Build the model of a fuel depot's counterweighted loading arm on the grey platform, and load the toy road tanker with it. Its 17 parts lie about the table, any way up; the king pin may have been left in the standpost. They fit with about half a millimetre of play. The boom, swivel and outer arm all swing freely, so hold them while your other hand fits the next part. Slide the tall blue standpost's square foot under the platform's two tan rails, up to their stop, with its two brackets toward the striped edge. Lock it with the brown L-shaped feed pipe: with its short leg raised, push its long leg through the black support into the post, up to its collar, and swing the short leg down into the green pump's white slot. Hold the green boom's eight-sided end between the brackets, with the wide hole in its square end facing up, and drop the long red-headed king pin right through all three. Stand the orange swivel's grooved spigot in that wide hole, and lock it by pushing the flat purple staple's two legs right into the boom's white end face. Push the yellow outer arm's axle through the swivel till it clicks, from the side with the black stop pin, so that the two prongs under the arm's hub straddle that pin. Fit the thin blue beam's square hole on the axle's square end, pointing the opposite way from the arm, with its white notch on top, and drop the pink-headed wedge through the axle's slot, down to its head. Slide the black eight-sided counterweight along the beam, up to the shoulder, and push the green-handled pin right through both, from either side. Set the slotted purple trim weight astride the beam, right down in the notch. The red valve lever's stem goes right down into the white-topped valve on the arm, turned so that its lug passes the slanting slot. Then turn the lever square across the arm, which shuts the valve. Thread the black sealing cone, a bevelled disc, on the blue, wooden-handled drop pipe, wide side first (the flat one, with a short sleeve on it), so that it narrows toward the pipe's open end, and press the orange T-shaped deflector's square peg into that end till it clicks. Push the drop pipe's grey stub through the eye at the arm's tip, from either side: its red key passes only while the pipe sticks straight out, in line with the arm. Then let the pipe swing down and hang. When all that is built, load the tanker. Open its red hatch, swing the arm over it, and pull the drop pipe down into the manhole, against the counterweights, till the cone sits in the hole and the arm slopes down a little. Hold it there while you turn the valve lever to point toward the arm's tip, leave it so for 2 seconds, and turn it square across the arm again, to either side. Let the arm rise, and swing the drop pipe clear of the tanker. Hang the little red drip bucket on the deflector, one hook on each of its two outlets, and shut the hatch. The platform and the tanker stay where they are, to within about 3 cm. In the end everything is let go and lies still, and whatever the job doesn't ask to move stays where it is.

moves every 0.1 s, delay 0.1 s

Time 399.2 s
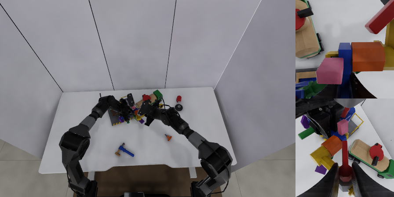C556 R493705370452571552541466585015 L473724376549585517528503404010

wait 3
R499499500502503502490
R498497499504506503490
R498498499505508504490
R499498499505508504490
